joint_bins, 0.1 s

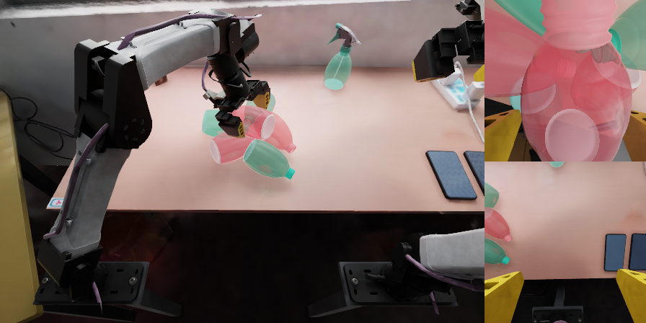R joints -13 78 97 -84 -5 -12, 272 -358 297, 43 -1 -90, 0 -100 1, 94. L joints -35 137 130 -77 23 -90, 363 -23 105, -14 -38 -91, 82 -56 11, 94. Camera -87 -6 545, 59 1 -81, 0 -100 -1

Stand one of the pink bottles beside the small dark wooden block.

128 128 128 128 128 128 255 128 128 126 130 128 128 255
